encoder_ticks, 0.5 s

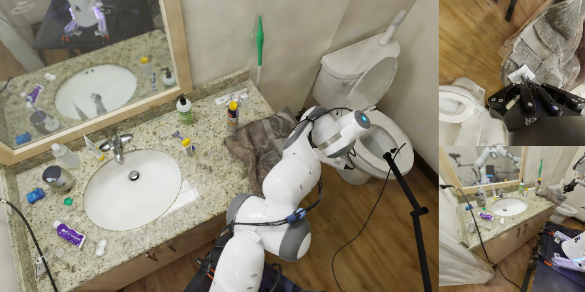R joints -71 50 -27 -71 39 109 -37, 736 79 56, -6 28 -96, -33 90 28, 9. Camera 99 64 1143, 37 27 -89, 59 -81 -1
1235,2614,1745,1245,2489,3285,1633,9

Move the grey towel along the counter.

1207,2684,1755,1343,2493,3239,1652,0
